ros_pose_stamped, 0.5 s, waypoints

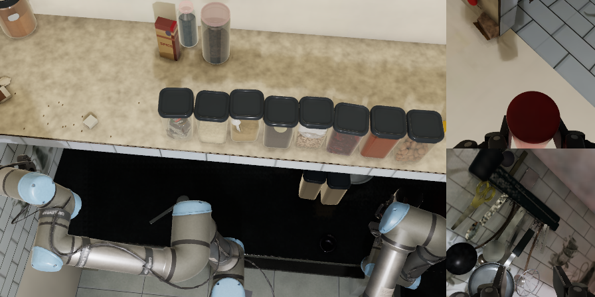R 538 -236 451, 97 -13 23, -24 -80 56, 50. L 34 1068 1003, 12 89 -45, -66 -26 -70, 43. Camera -325 240 2228, 45 12 -89, 27 -96 0
right_pose: {position: {x: 0.5382, y: -0.2360, z: 0.4512}, orientation: {x: 0.604, y: 0.147, z: 0.730, w: 0.283}}
right_gripper: {position: 0.0502}
left_pose: {position: {x: 0.0338, y: 1.0676, z: 1.0030}, orientation: {x: -0.783, y: 0.332, z: 0.141, w: 0.507}}
left_gripper: {position: 0.0425}

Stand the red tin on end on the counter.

right_pose: {position: {x: 0.5382, y: -0.2358, z: 0.4514}, orientation: {x: 0.604, y: 0.147, z: 0.730, w: 0.283}}
right_gripper: {position: 0.0504}
left_pose: {position: {x: 0.1186, y: 1.1846, z: 0.6977}, orientation: {x: -0.865, y: 0.298, z: -0.076, w: 0.396}}
left_gripper: {position: 0.0032}
